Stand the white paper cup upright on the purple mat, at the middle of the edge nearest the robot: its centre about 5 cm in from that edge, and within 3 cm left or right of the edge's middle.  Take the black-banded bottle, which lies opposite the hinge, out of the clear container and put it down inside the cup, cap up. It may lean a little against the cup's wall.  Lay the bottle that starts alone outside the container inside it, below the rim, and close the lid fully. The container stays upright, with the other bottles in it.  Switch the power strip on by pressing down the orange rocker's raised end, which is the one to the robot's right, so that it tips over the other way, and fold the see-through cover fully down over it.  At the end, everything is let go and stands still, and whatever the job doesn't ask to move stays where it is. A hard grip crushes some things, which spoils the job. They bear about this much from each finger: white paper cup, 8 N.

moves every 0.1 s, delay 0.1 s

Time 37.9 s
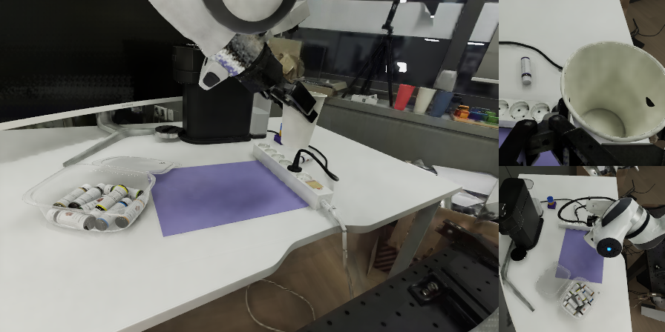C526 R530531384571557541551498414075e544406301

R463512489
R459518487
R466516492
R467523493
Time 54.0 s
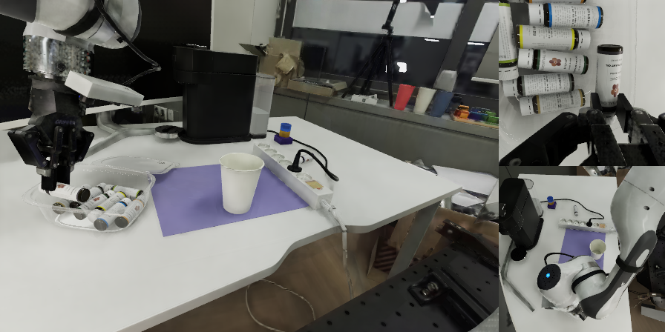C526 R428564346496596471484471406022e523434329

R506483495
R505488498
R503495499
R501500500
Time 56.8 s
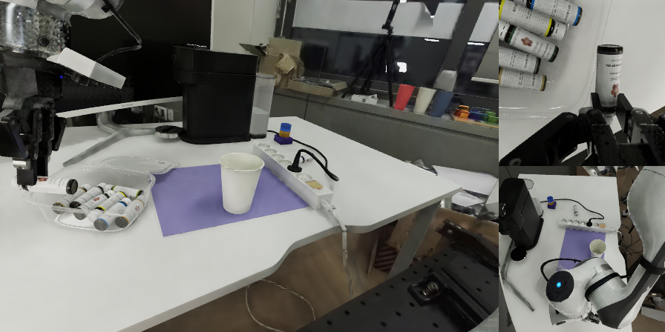C526 R429555334499597475522476406022e525427323

R523493480511472502490
R523496480511472502490
R522501480511472503490
R521504481511472503490
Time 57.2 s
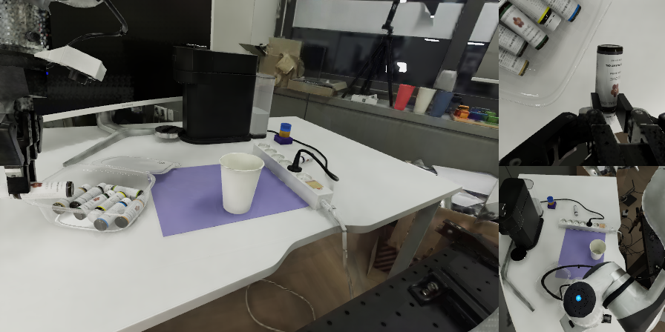C526 R431555327501598482548483414022e526423320

R521511481511472503490
R520516480511473503490
R518525479511472503490
R517530480511473503490
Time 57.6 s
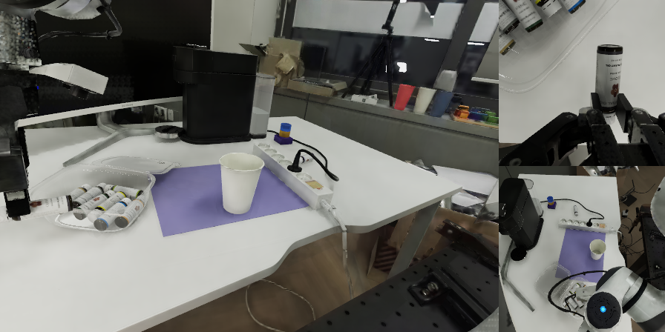C526 R435560321501599490570492429022e526422318

R514524486509480502490
R511524490507484502490
R507523494505487502490
R506523496505489502490
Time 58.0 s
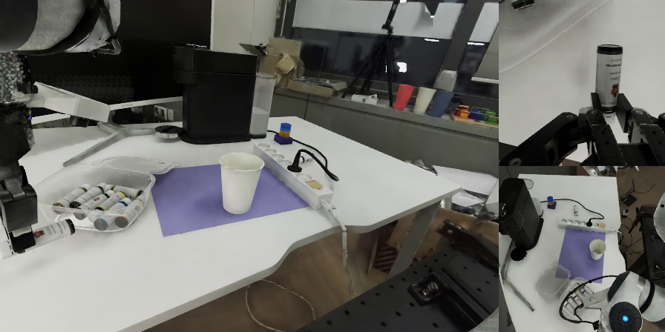C526 R437568316500600496582497442022e523424317

R505522495504490502490
R504516496503493501490
R503513497503495501490
R503511499502497501490
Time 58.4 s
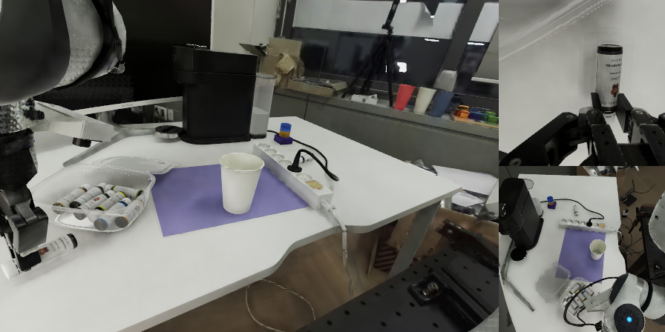C526 R438573315500600497586499448022e521426318

R502511501502498501490
R502511501
R501511501
R500511500
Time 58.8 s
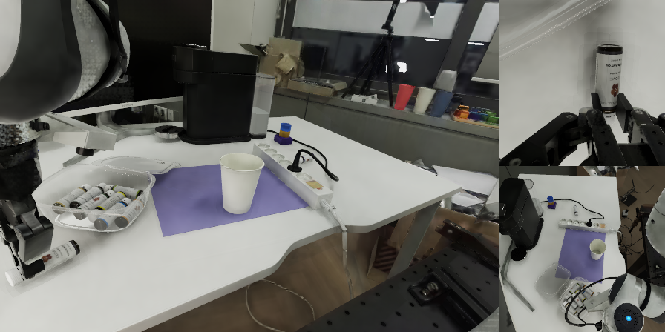C526 R439576315500600497586499449022e519427318

R499509500
R498506500
R497504501
R498503501
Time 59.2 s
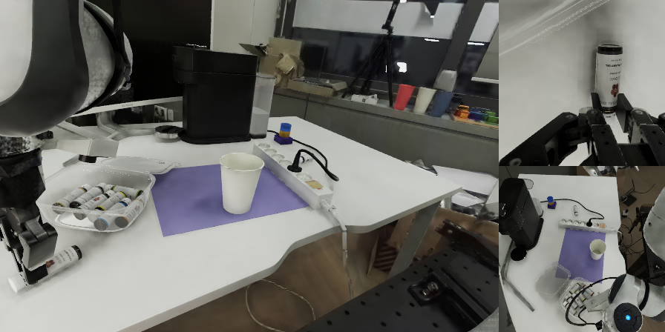C526 R439578315500600497587499450022e519428318

R498503501
R499502500
R499502500
hold
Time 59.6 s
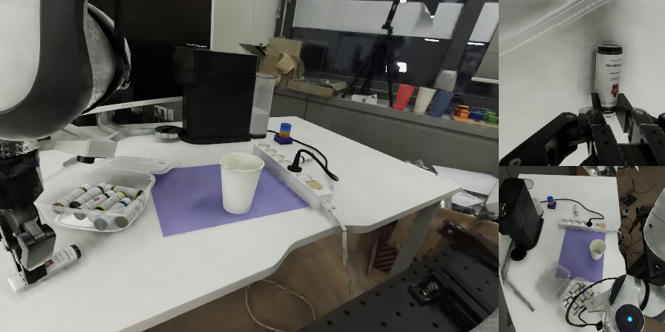C526 R439578315499600499586500450022e518428318

hold
hold
hold
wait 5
R501501500500500500528
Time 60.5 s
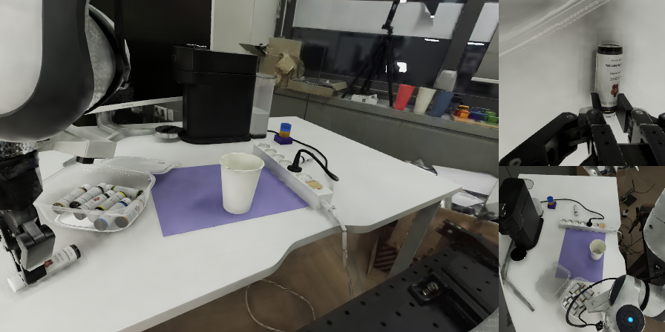C526 R439578315499600499586501450022e518429318

R501501500500500500528
R501501500500500500528
R500499500501499500518
R498496501501499500509
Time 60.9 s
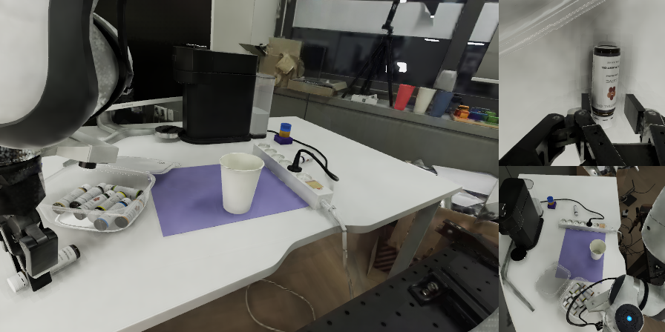C526 R439580315499600498586500450049e517429319

R498494502
R499494501
R501495501
R502495500
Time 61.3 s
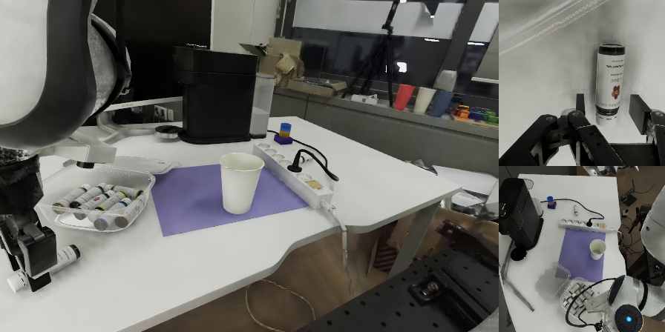C526 R438580315498600499587501450049e517430319

R503496500
R503496500
R503496500
R503490499507500495500
R503484498514500491500
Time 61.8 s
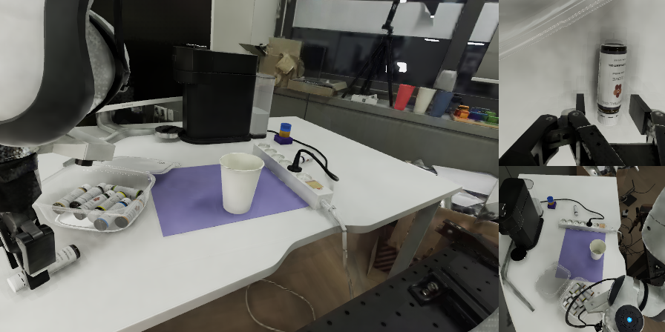C526 R438579315499600500587501450049e517428316

R501482496520500488500
R497482496523501488500
R494488497524501488500
R494495499524501488500
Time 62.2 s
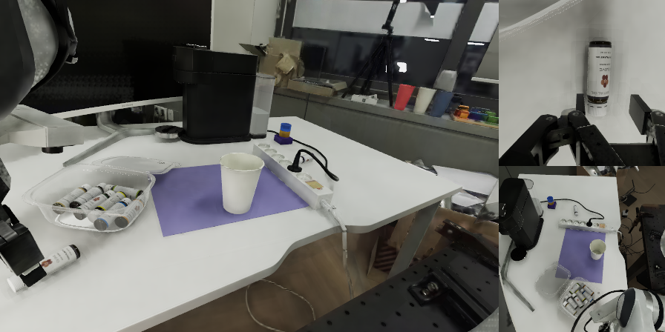C526 R439573312512597520587499451049e513426307

R494501501523501488500
R494506501523502488500
R493511500522502488500
R492515499522502488500
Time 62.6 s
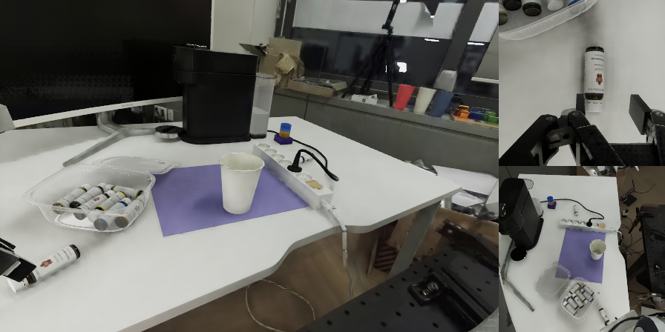C526 R439569311524587544587500451049e506428297

R491518498522502487500
R491519497522501487500
R491520497522501487500
R491520497522501487500
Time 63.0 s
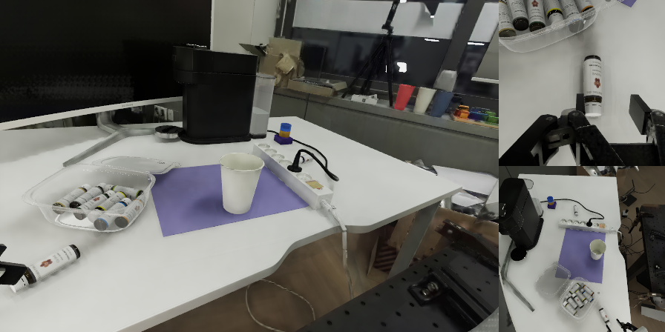C526 R438569310534571562587501452049e498436288

R493525501517502490500
R495528505512502492500
R498529508508502495500
R499525510505502496500
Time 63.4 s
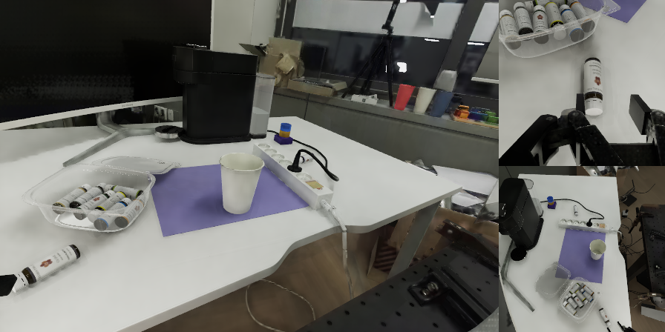C526 R437572309539557572587501452049e491446282

R500523509503502498500
R501521508
R502521507
R503522506
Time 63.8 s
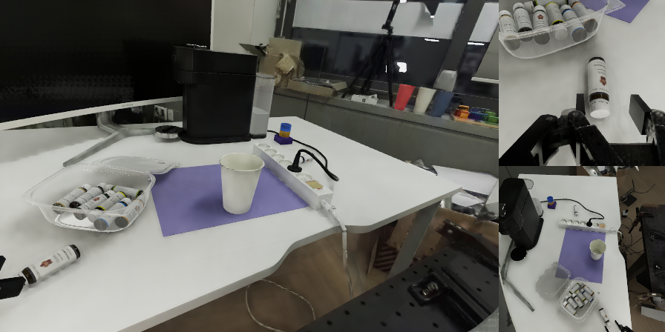C526 R437574311541555573587501451049e490450282

R503521505
R502520503
R501518502
R501517502
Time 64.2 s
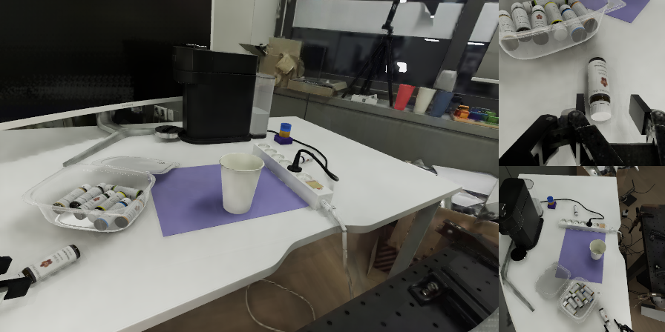C526 R438576312541555573587501450049e489451282

R501517502
R501517502
R501515501
R500512501
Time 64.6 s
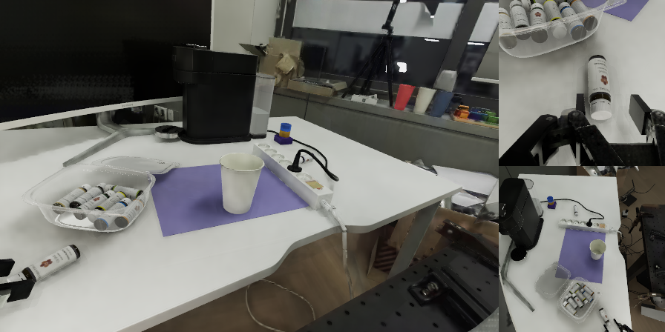C526 R438578312542554573587500450049e489452282

R499507500
R498502500
R498498499
R499498499
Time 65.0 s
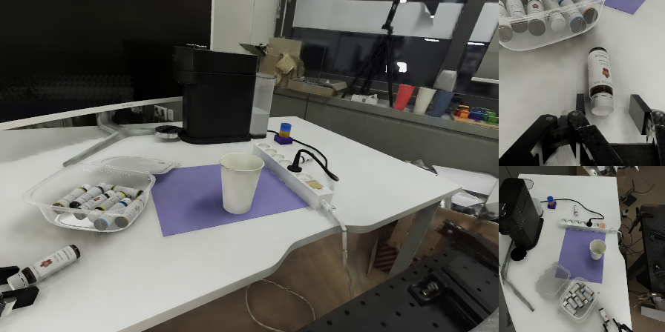C526 R438580312542554573586501450049e488454282

R500498499
R501498499
R501498500
R502498500
R502498500
R502498500
R502498500
R502498500500499499460
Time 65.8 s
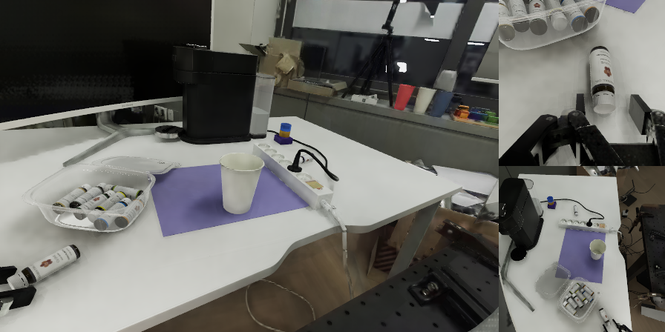C526 R438580312542555573587501450049e488454282

R502498500500499499460
R502498500500499499460
R502499500500500499465
R502499501500500500475
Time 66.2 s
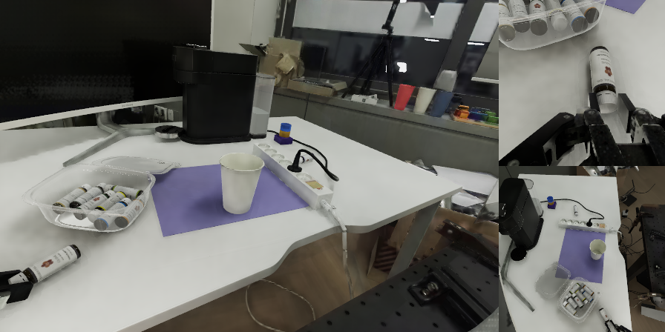C526 R438580312542554573587501450022e488454282

R502499501500500500479
R501499501500500500479
R501499501499500500479
hold
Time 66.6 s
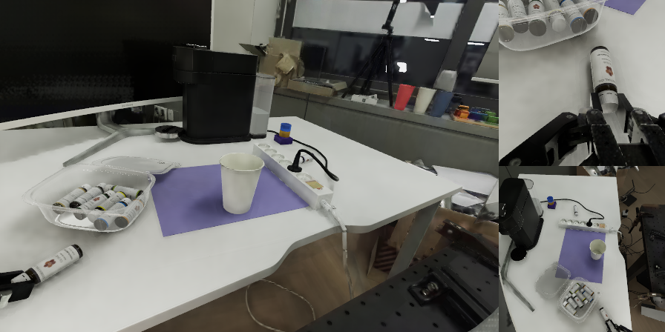C526 R438580312542554573587500450022e488454282

hold
hold
hold
R500488500
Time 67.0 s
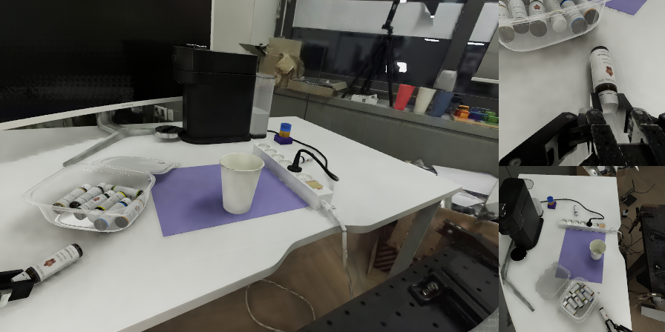C526 R438579312541554573587501451022e488453282

R500476500
R501459500
R503446500
R509435501498502500490
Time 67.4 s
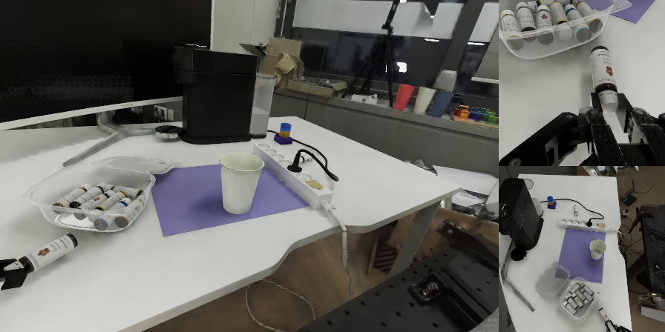C526 R436572313539555574588502452022e491447282

R514429501496503501490
R520425504494503502490
R524422507493503503490
R529424512490503505490
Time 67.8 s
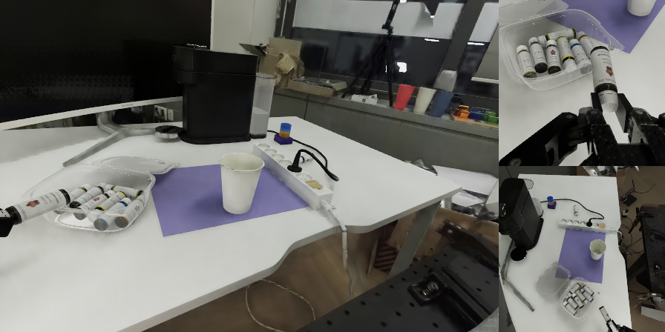C526 R438551315539558571587502451022e501432283

R532427514488503506490
R539438521483503510490
R545447525480503512490
R548462528480502514490
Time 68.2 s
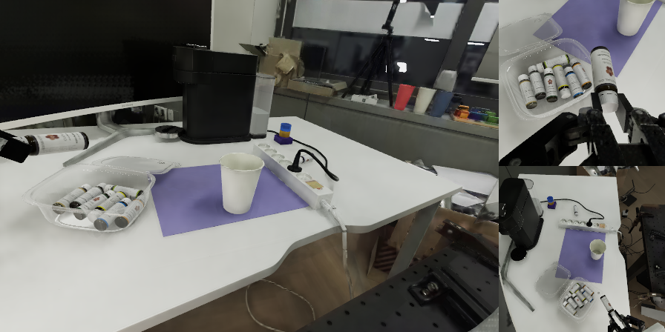C526 R445532322536571561585502448022e519415285

R548473527480502514490
R539484519484502511490
R536491517484502511490
R533495518484502512490
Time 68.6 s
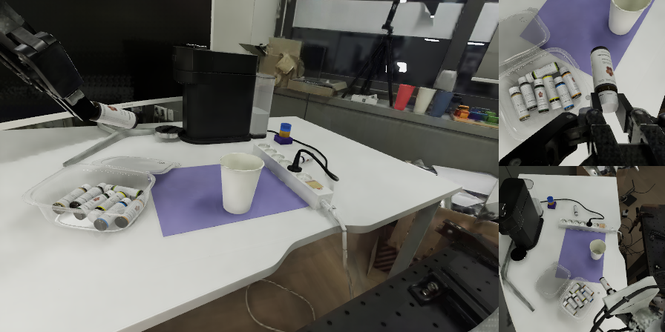C526 R458525332528584546584502446022e539404284

R526497515486501511490
R527496519485501512490
R528495521484501512490
R522495518486501511490
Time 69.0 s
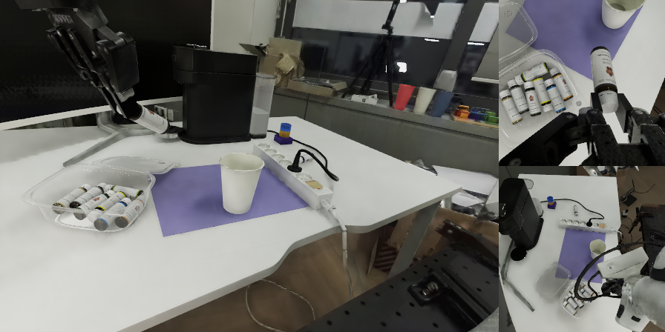C526 R468526338519593532583502444022e549401281

R524494521485502511490
R525495522484502512490
R520496519486501511490
R521496523486501512490
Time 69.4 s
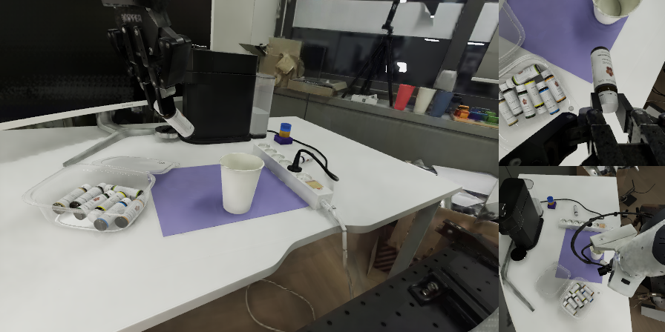C526 R477525345509598516581502441022e557400279

R522496524485501513490
R518496520486501511490
R520497524486501511490
R521497526485501512490
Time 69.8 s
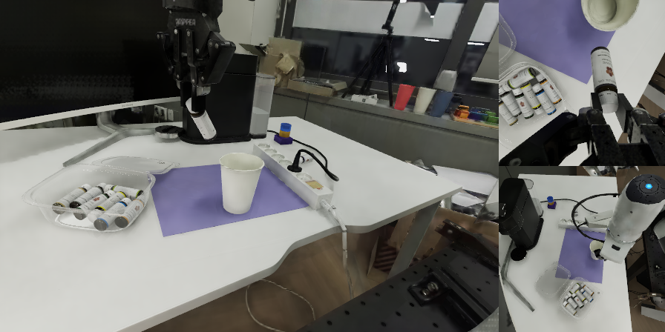C526 R486525352499600502579502439022e561400280

R517498522486500510490
R520499524485501510490
R518501524484500510490
R515501525484500510490
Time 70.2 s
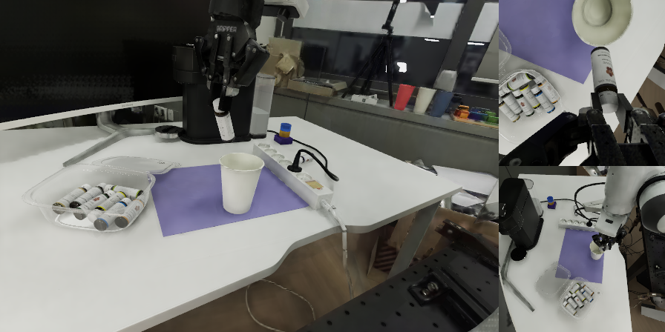C526 R495526358487599489578503437022e563400283

R511504526486500508490
R506506525488500506490
R501507522490499505490
R498507519491499504490
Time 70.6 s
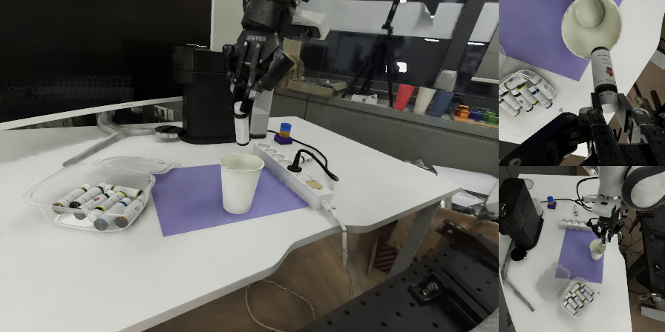C526 R502528363479595479576502435022e562400287

R496505517492499503490
R495504516493499503490
R495502516494499503490
R495502516494499503490
